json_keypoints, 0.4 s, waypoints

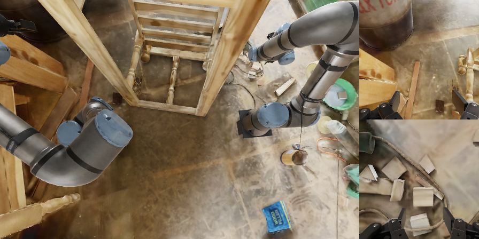R 424 -609 91, 0 0 -100, -48 -87 -1, 66. L 378 522 605, 48 -1 -88, 0 -100 2, 88. Camera -151 -25 1229, 20 -1 -98, -10 -100 -1
{"right": {"points": [423.7, -609.5, 210.6, 444.9, -571.6, 90.8, 403.3, -646.6, 90.4]}, "left": {"points": [321.4, 523.6, 710.2, 378.6, 468.1, 605.6, 378.3, 575.7, 603.7]}}

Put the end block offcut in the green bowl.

{"right": {"points": [425.9, -611.6, 144.5, 446.7, -573.2, 24.7, 405.6, -649.0, 24.3]}}
